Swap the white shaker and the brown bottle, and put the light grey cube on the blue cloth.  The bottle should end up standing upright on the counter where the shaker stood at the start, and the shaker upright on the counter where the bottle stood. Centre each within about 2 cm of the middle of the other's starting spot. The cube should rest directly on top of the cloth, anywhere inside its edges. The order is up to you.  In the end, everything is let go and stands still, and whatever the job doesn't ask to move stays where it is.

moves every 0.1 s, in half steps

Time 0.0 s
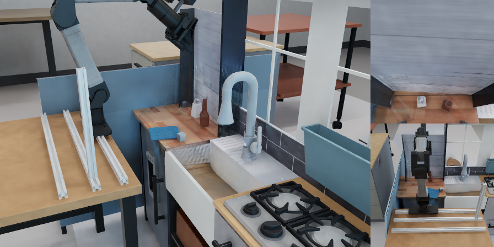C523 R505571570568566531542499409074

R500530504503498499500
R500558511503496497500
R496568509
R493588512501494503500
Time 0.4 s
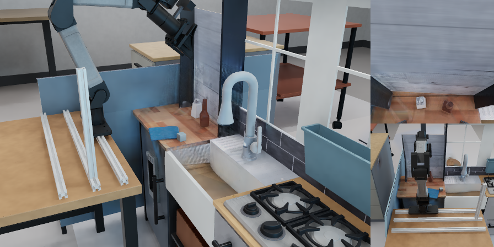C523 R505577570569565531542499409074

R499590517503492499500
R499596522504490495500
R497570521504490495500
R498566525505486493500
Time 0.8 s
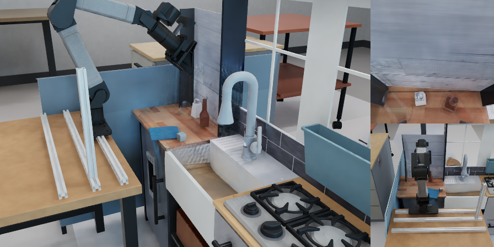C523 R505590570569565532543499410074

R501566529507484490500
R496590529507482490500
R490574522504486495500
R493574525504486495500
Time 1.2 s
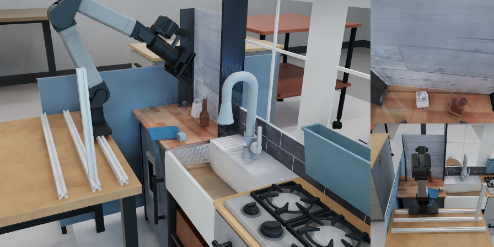C523 R505599572571561536546499411074

R501572529505486493500
R495586526503484497500
R487590520499486502500
R488562517500488500500
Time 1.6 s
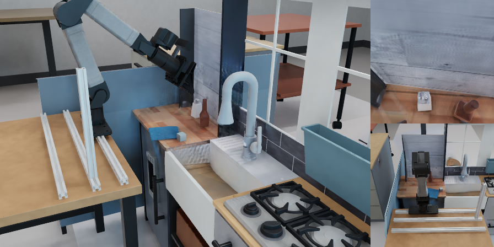C523 R505609574571558539549500413074

R492548518501488498500
R491546516501490498500
R485554513499490502500
R478560510498490505500
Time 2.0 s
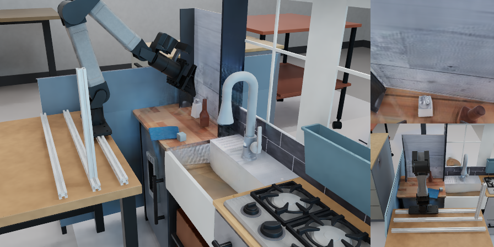C523 R507611576573555542550499413074

R479556508497490507500
R479552508497490507500
R479552508497490507500
R475554507497490507500
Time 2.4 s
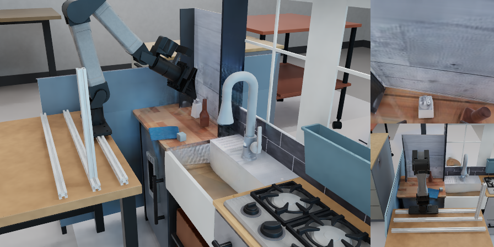C523 R507614577573554543551499414074

R473552506497492507500
R472544503496492509500
R474538504496492509500
R476536500496492509500
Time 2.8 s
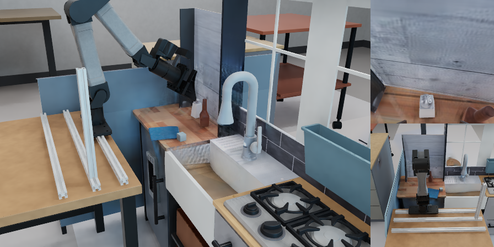C523 R507616577573553543552499414074

R476536500496492509500
R474538500496494509500
R477534499496494509500
R482524501497496507500
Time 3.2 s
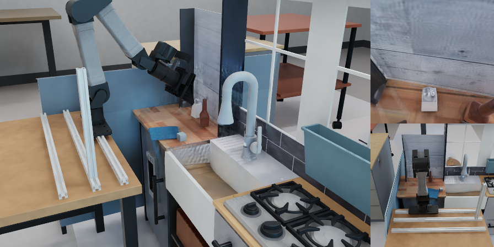C523 R505619577570556544553500415074

R493510501
R497502501
hold
hold
R516518514
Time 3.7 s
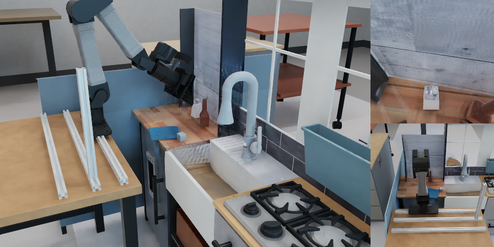C523 R504620578569557545554500416074

R530530526500504500500
R533526530
R549504532503508493500
R567478531507510484500
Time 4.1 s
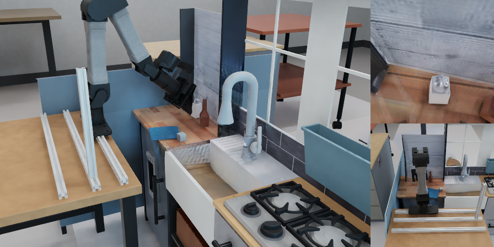C523 R504630581564563545557501418074

R572476529509512484500
R562482523508512486500
R551484518507512490500
R543482512507512490500
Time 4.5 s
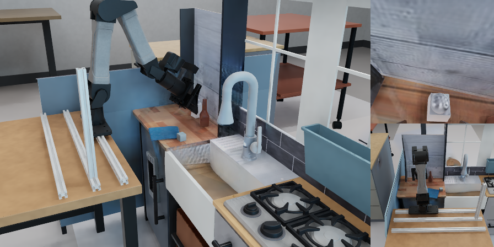C523 R509631584565561545557500418074

R542480514507512490500
R543480512506512492500
R544484515506510492500
R545484513506510492500
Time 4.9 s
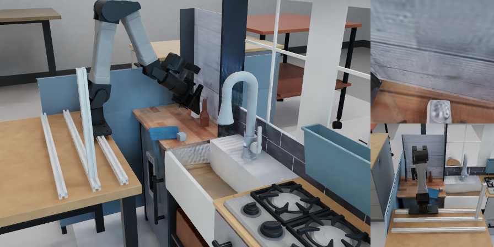C523 R511632585566560545556500417074

R541484511506510492500
R535482509505510493500
R534478508505510493500
R532476507506510492500
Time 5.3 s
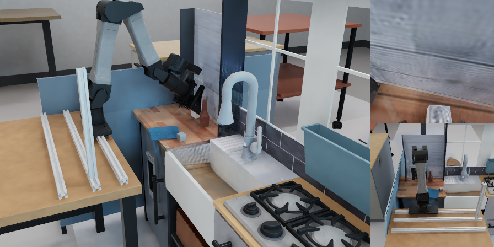C523 R512633586566560545556500417074

R529478504505510493500
R527480503505510493500
R525482502504510495500
R523484501502510495500
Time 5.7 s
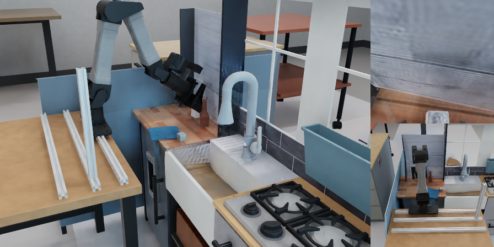C523 R514631586568558545555500416074

R517488501502508496500
R507496499
hold
hold
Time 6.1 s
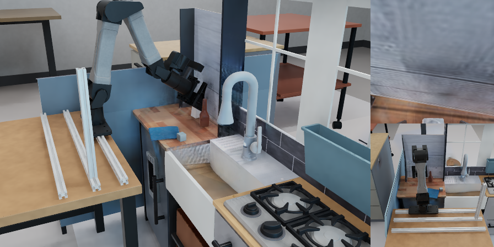C523 R516630586570557543552500414074

hold
hold
R499500502500498500460
R500500500500498500460
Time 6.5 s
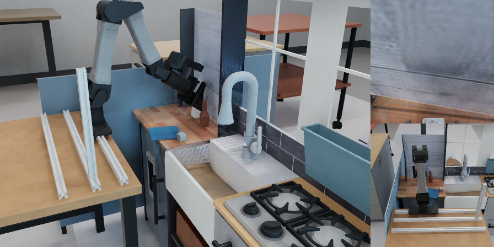C523 R516630586570557543552500415050

R500500500500498500460
R500500500500498500461
R500500500500498500472
R500500500500498500474
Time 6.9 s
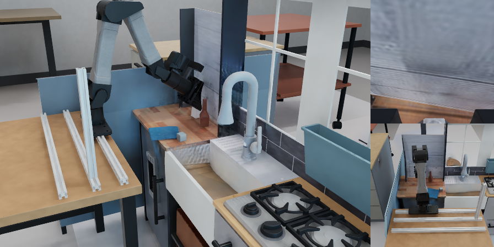C523 R516630586570557543552500415027

R500500500500500500474
R500500500500500500474
R500492500
R500482500
R496468494
R492454488
R490456487
R493466491
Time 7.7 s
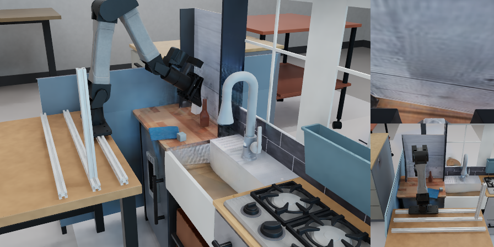C523 R516626586571556543552500415027

R491486492
R489496491
R491494492
R492492492
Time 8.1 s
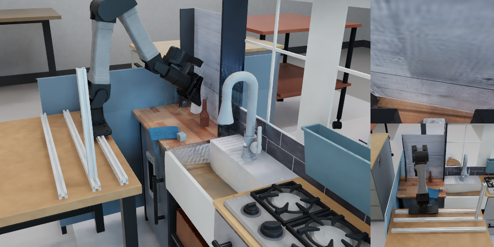C523 R515625586570557543552500415027

R495492496
R497492497
R499496497
hold
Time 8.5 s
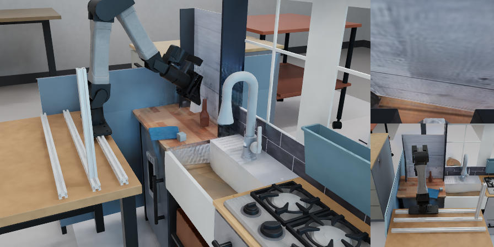C523 R515624585570557543552500415027

hold
hold
hold
R484498476
R470496450
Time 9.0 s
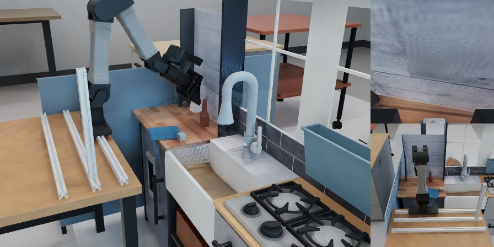C523 R515624585570557543553500415027

R456500431
R453510432
R456518446498496504490
R459522458498494505490
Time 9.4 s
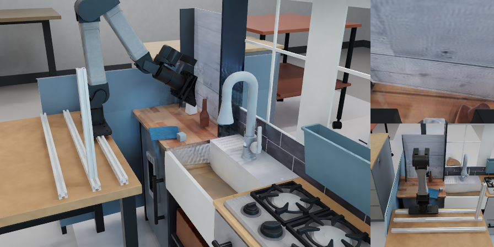C523 R509622573572555542551500414027

R468520473498494505490
R474526484498496505490
R477534492498496504490
R478540490
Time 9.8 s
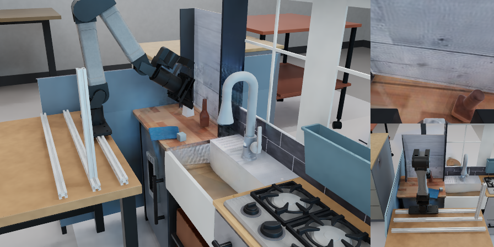C523 R507623571571556543552500415027

R484538491
R493528495
R498528499
R498528499
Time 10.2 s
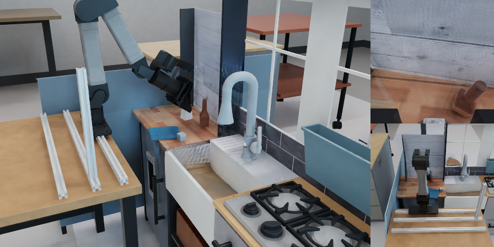C523 R506626570570557543553500415027

R496534498
R495530498
R496522498
R498514499
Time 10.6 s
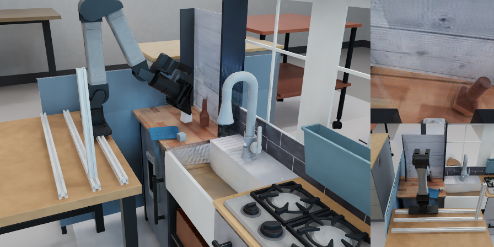C523 R506628570570557543553500415027

R498514499
R496516498
R495516498
R495514498
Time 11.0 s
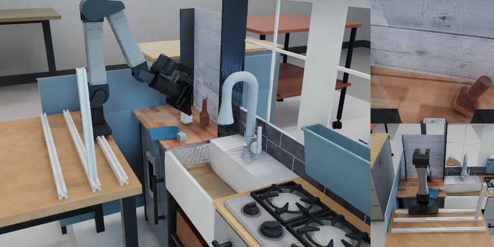C523 R506629570570557544553500415027

R496508498
hold
hold
hold
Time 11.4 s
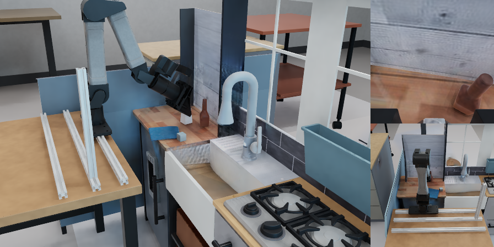C523 R505629570570556544553500415027

hold
hold
R498504499
hold
hold
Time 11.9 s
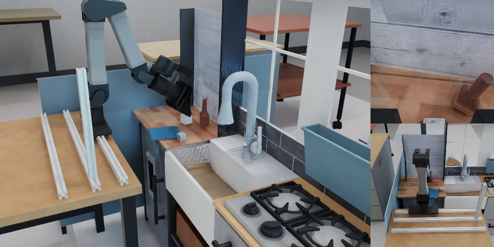C523 R505630569570556544553500415027

hold
hold
R500500500499500502540
R500498500499500502540
R493486497499500502537
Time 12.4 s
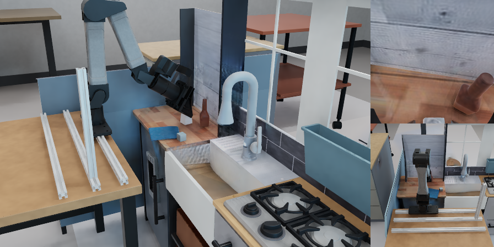C523 R505630569570556544553500415050

R488474493499500502516
R476446485
R466424478
R473412471498502504500
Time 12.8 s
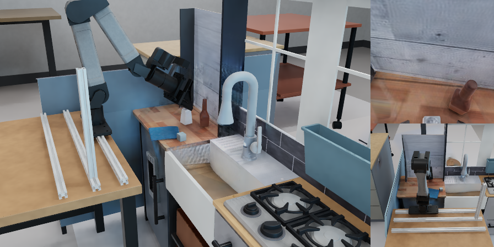C523 R504619568573552544552499415066

R482416466496504509500
R503446464494504515500
R515466470496502514500
R516486474496500514500
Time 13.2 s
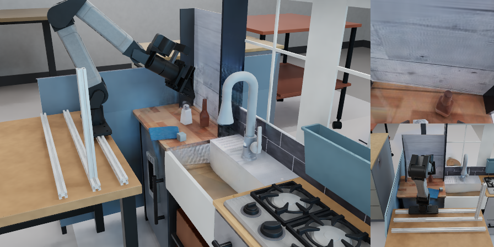C523 R507609562575553541548499412066

R504500486497498512500
R503508493498496510500
R506508496498496505500
R514506493
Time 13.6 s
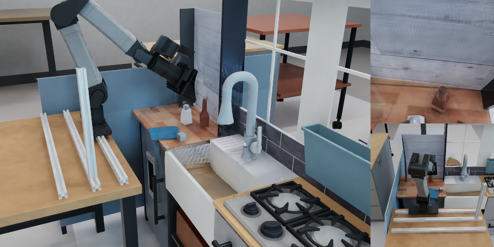C523 R507612560572557540549501413066

R518500493
R522492494
R528488497
R531484498501500492500
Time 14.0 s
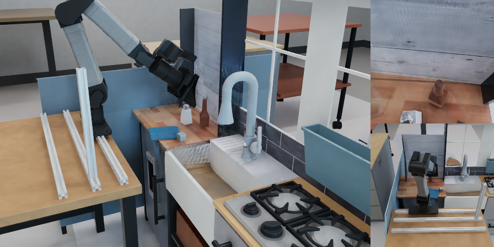C523 R507615558569560540549502413066

R530480500501500492500
R529474504502498490500
R526470505502498490500
R526470505502498490500
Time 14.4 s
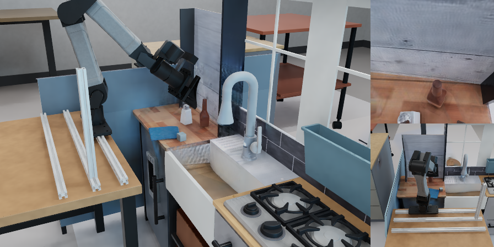C523 R508616557569560540548502413066

R524472506502500490500
R523472503502500490500
R520476504501500492500
R512484503
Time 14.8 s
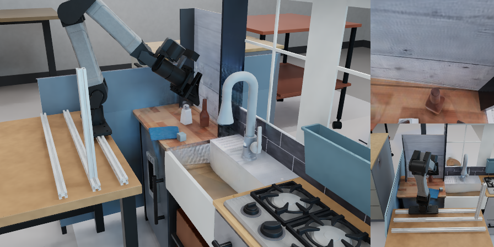C523 R511613558571558540549501413066

R505492502
hold
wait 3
R516516507500500500495
R531528514500500500495
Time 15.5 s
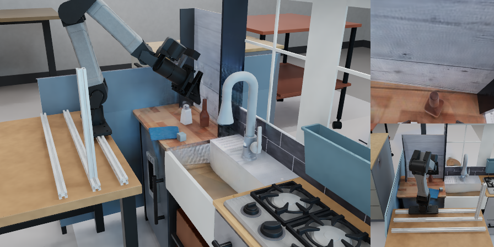C523 R512612558572557540549501413063

R535528515
R535520515
R536506518501500494500
R538504519501502494500
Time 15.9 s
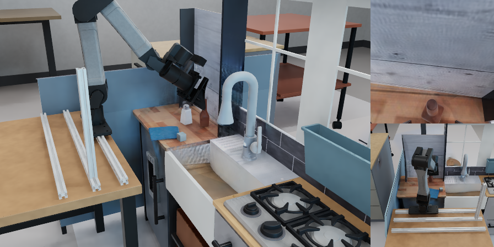C523 R517618560570558541550501413061

R532506516
R525508513
R519510511
R518510508
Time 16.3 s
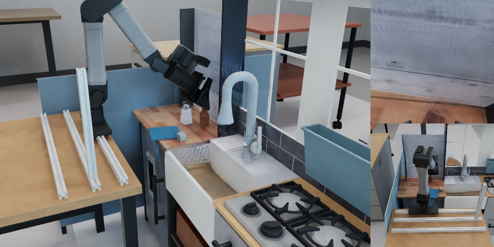C523 R520619562570557542551501414061

R518510508
R518510508500506500500
R515506506500506500500
R509504504500506500500
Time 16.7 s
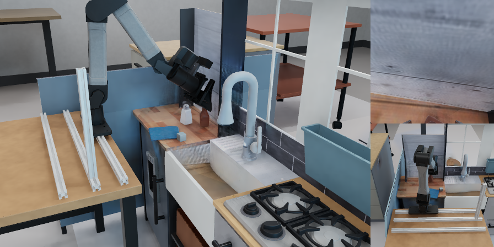C523 R522621563570557542551501414061

R505502502500506500500
R504502502500506500500
R502504501500506500500
R502504501500506500500
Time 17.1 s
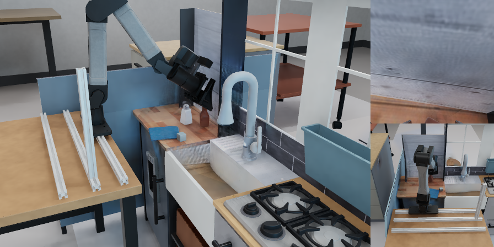C523 R522620563571556542551501414061

R500506500
R499506497
R499506497
R496504498
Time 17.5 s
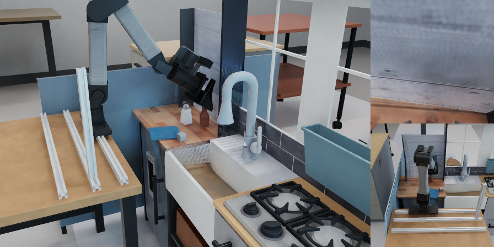C523 R523621563572556541549500413061

R496504498
R496502500
R496502500
R496502500
R496502500
R496502500
R496502500
R496504500
R496502500
R496502500
R496502498
R496504498
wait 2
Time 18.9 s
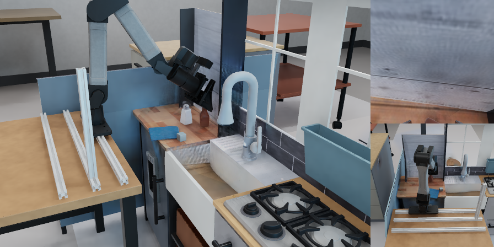C523 R523621563572557540549501413061

hold
hold
hold
R501498498500500500460
R500498500500500500460
